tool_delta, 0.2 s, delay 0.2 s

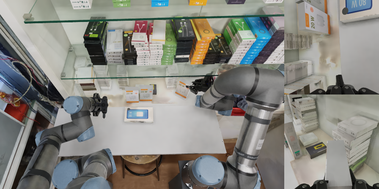R 319 969 706, -73 47 49, 56 1 83, 32. L -252 864 488, 13 87 48, -2 49 -87, 0. Camera 1127, -1 84 54, 100 1 0

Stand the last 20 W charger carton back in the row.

R515470527517500491468 L500500500500500500500
